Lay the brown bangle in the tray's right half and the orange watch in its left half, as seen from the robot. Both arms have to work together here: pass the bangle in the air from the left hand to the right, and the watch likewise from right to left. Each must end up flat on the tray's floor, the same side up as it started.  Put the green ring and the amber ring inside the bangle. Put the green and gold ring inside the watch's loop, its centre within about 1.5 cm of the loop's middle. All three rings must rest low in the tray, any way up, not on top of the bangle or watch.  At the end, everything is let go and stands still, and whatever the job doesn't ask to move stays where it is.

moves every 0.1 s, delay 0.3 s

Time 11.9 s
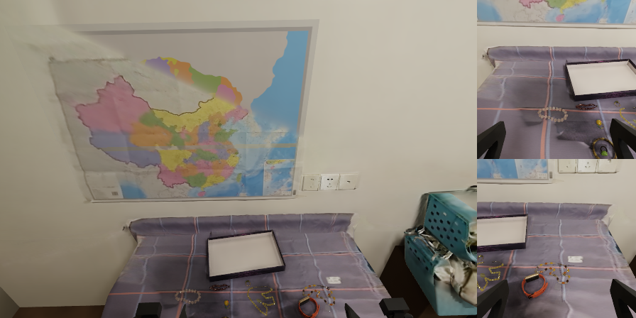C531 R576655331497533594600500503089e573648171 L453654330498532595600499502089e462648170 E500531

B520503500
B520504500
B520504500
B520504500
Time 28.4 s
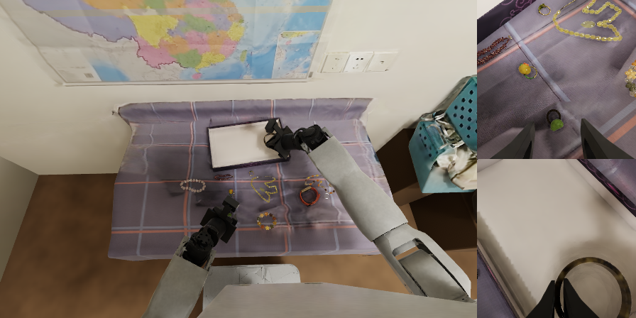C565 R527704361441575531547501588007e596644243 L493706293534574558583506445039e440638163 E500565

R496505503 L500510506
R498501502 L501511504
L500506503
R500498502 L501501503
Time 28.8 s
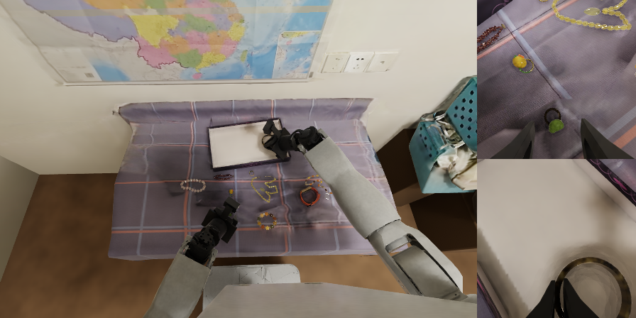C565 R525708361441574531547501588007e594644244 L493710296533575558583507445039e442639164 E500565

R500498501 L501499502
L501498502
hold
hold
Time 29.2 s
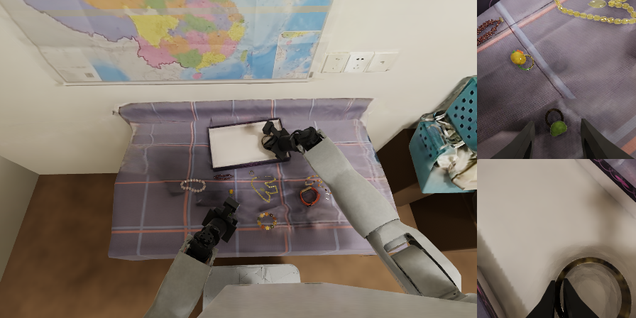C565 R525708361441574531547501588007e593644245 L493711296532575558583507445039e443640165 E500565

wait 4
R500500500500500500506 L500503501500497500500
L501507503501494500500
R498505501 L502508502500493499500
R497511502 L502507501499494499500
R496514503 L501505501500497499500
R495513503 L498504501
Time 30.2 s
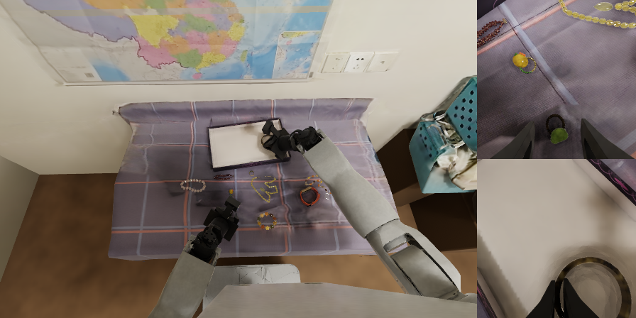C565 R524708362441574532547500588007e592644245 L494713298529574561586508450039e447641165 E500565

R495507503 L498504500
R497503503 L498503501
R498501502 L498503501
R499501502 L498503502
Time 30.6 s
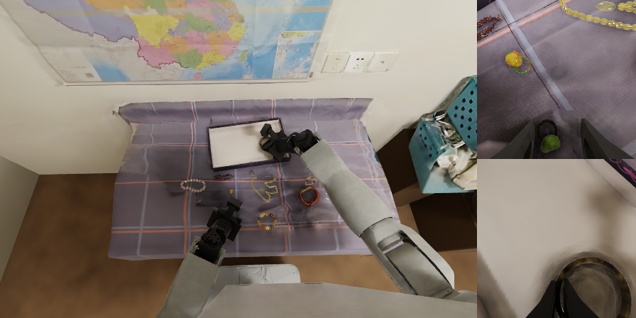C565 R523713362441574531547501588007e590644246 L495715297528574562587507452039e449641165 E500565

R499500501501500500515 L498503500499499501495
R499500500500499500515 L498503499499499501495
R500500500500499500510 L498503499499499500492
L497502499499500500492
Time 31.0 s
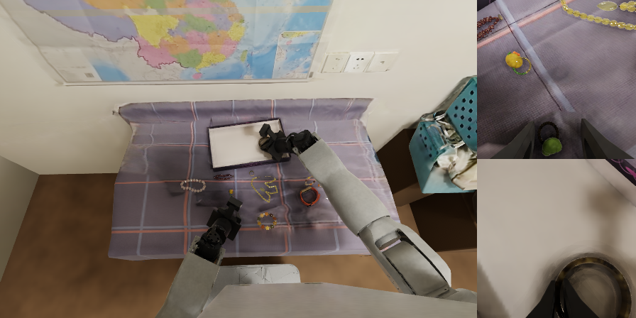C565 R523714363441574532547500588011e589644247 L495715298528573562587507452038e450641165 E500565

L497502499499500501492
L496502499499500501492
L498501499499500501492
L499501499499500500492
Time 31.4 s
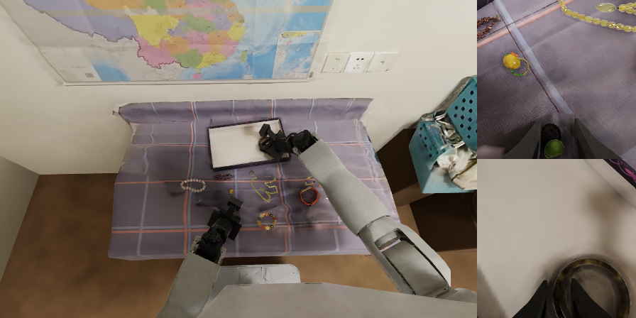C565 R523714363440574532547500588021e589644247 L495715298528573562587507452024e450641166 E500565

L499501498499500500492
L500501497499500500493
L501501498499500500494
L501501498499500499495
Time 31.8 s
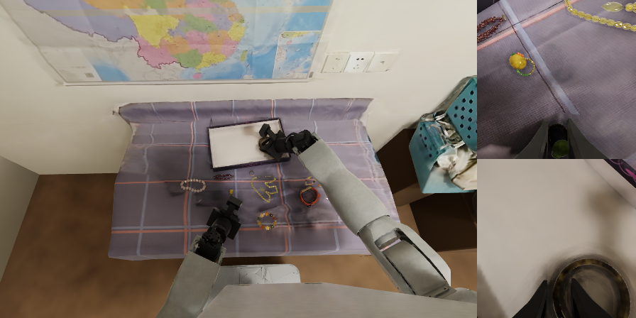C565 R523714363440574532547500588021e589644247 L494715299527573563588508453015e450642166 E500565

L500501499499500500495
L500501498499501500506
L500501498
L500501498
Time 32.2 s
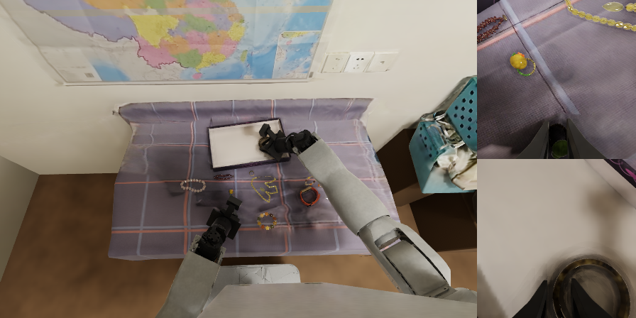C565 R523714363440574532547500588021e589644247 L494715299527573562588508453015e450642166 E500565

L500501498
L500501498
L500501498
L500501498
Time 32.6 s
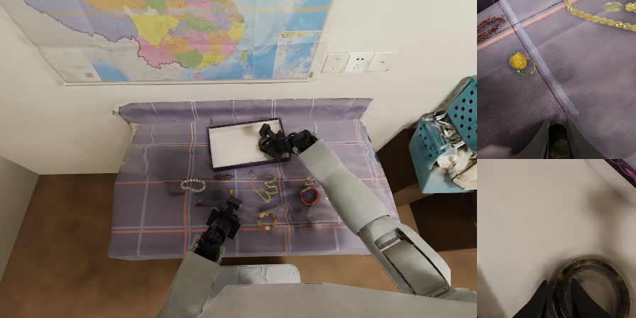C565 R523714363440574532547500588021e590644246 L494715299527573562588508452015e449641165 E500565

L499501498
L499501498
L500501498
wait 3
R503488497 L498489494
R507477495 L496478490
R515462491 L500462495
R523458486 L504450505
R527469475500506499500 L518460532503500499500
R522486475500508499500 L516477530503500499500
R520495459499511500500 L522488543
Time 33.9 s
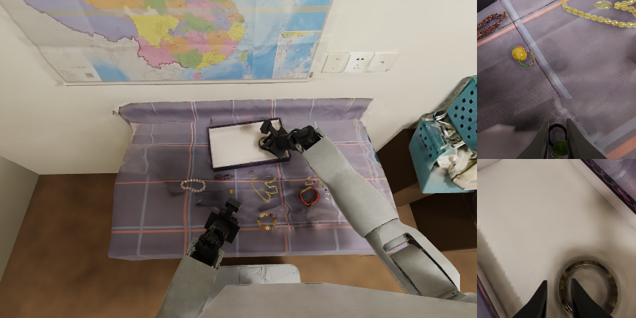C565 R527699360441574532547499588021e596644240 L494704297527576559588507452015e449641165 E500565

R522500445498514501500 L530491550
R528497436499517501500e508504417 L538492561
R536499430499519500500e505501408 L539485570504499499500e538517561
R540499423499521500500e501496399 L538484571504499499500e539513562
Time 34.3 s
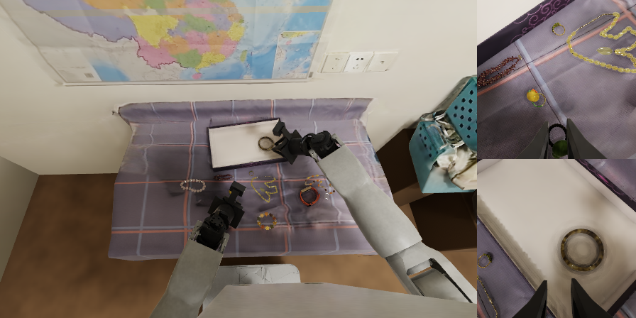C565 R533696350444574539556499583021e602645228 L500703308526576559588507452015e453645175 E500565

R542499415498523500500e495491390 L541486569503500498500
R544497407498524500500e488485382 L541488566
R547498404499527500500e480479377 L539487567e533500565
R548498401499529500500e472473373 L539486568e533496567
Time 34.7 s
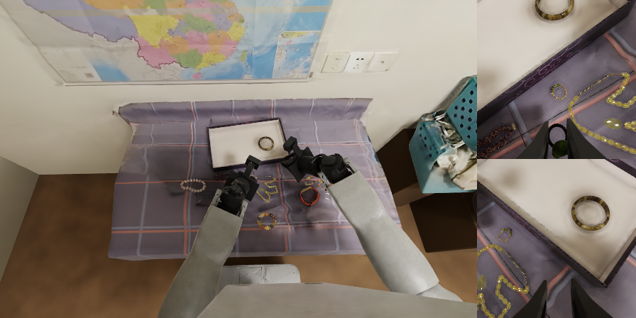C565 R542695335451573547568499573021e603646207 L512701332526575561588508453015e464650196 E500565

R543507412498525500500e472474390 L539491566e531492566
R539516423498522500500e473475407 L537496563e529488564
R531519440498518500500e477480430 L528506548e520488550
R521520457498513500500e481485452 L519512534e513490537
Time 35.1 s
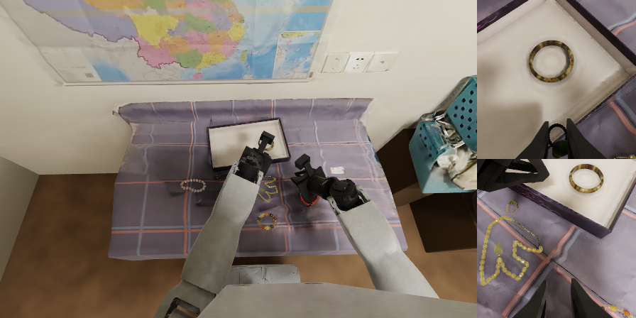C565 R551696319460573555580499560021e600643184 L525701357526575561588507453015e475650220 E500565

R510518475498507500500e487492475 L510510518
R501513493 L505509507
R500507506 L504505504
R501506508 L504503506e494498509
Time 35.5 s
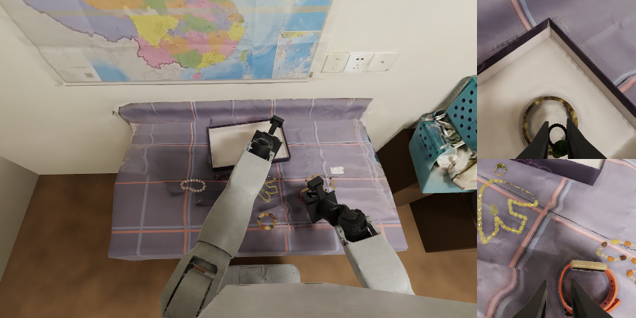C565 R557703305467575558587501549021e596641171 L531706368527574561588507452015e480647233 E500565

R501504505 L505501508e492497511
R501501502 L504500509
R500498501 L498499508
R501498502 L498497505
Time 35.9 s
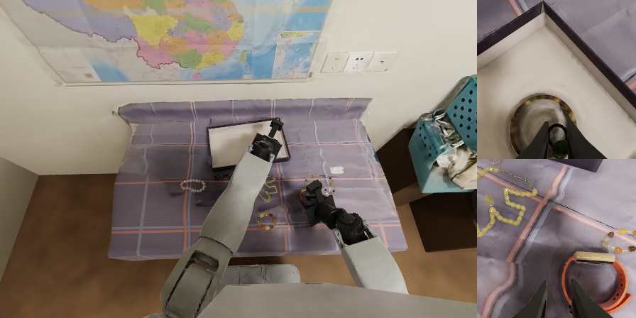C565 R557706307467574558587501549021e594641171 L534711367528575560587506451015e480647236 E500565

R501498501 L499494503
R501498501 L499494503
R501498501 L500494503
L499496503
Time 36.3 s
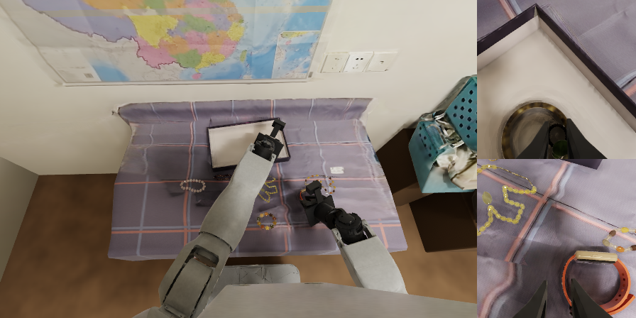C565 R557706307467574558587501549021e594641171 L533712369527575561587507452015e479646237 E500565

L500497502
L500497501
L500497501
L500498501
hold
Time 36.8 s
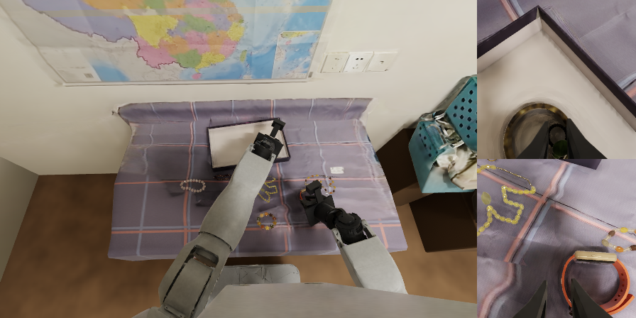C565 R557706307467574558587501549021e594641171 L533711369527574561587507452015e479646238 E500565

hold
L498499502
L496499504
L496499504
L496499504
L498500501e492499505
